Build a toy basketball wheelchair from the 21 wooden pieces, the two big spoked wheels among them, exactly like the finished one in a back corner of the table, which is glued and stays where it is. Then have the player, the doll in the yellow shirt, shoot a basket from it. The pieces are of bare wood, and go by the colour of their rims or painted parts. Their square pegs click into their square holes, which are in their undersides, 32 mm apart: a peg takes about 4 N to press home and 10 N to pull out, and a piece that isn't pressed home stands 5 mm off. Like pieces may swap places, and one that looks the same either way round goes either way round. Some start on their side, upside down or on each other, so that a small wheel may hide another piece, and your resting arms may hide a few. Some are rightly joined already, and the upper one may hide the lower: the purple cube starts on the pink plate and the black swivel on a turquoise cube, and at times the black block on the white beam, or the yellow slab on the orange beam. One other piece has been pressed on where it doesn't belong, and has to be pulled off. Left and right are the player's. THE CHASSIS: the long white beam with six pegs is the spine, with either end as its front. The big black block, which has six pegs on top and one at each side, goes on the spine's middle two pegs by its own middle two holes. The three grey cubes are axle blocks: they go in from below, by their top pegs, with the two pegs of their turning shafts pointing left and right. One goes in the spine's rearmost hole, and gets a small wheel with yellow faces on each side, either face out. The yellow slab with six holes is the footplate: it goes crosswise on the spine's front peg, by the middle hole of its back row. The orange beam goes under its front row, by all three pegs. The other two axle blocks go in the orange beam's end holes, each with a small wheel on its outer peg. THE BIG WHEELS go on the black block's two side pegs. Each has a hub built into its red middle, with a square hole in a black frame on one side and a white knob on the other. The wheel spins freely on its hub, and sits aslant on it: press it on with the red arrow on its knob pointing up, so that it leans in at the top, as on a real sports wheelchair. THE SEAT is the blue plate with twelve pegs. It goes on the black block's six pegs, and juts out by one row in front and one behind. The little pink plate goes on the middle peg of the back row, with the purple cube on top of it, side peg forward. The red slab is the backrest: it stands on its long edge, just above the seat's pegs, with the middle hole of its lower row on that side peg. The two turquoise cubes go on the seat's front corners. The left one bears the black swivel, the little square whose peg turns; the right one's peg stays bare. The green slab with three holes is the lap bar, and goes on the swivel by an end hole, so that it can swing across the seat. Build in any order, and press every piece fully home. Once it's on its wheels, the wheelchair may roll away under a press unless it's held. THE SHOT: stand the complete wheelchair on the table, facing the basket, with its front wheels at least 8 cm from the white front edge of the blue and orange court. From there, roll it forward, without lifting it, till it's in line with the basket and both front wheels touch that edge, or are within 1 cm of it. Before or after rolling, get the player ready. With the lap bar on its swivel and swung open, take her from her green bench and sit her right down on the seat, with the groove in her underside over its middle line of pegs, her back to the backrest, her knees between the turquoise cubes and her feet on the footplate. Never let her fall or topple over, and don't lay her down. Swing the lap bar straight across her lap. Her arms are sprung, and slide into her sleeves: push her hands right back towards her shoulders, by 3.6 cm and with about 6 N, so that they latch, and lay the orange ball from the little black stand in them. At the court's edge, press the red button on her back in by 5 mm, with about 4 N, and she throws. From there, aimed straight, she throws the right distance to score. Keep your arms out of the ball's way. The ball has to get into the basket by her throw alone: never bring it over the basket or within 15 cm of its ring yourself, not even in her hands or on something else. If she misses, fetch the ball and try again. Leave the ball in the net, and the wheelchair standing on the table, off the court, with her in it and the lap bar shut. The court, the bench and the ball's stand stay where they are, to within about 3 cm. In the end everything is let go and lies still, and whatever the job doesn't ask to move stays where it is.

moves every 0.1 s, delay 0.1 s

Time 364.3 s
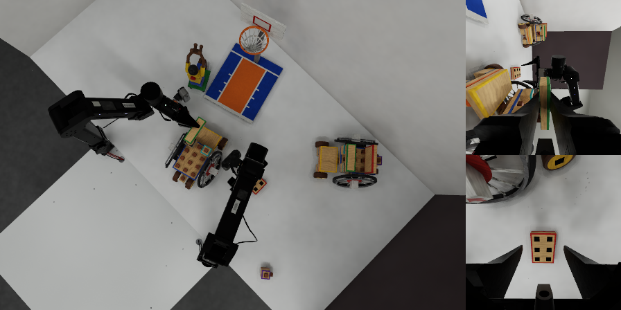C584 R515797264500600499569501572079 L473767302584501445502400500015

L500502499
L499504500
L499504501
L499504501
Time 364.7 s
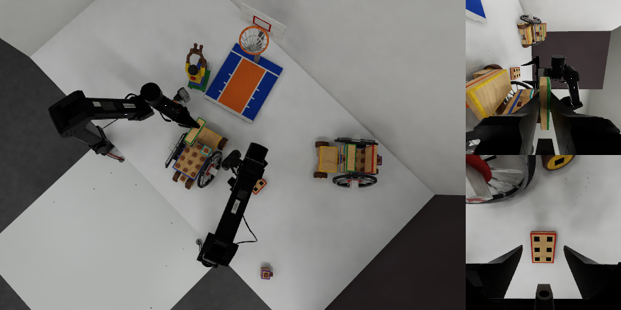C584 R515797264500600499569501572079 L473767301584501446501400500015

L499504501
L499504501
L499504501
L499504501
L499504501
L499504501
L499500501
L499495500
L497487490
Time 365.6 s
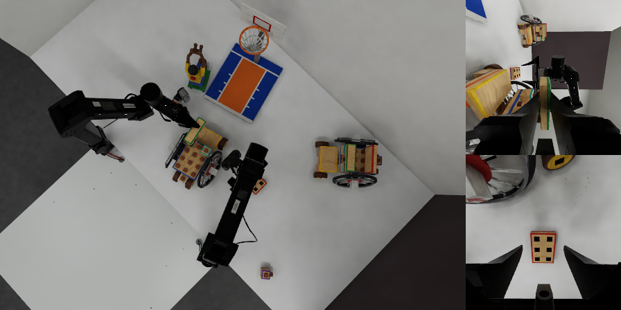C584 R515797264500600499569501572079 L472767301584502446503400501015

L495478481
L495475477
L496478479
L497480482
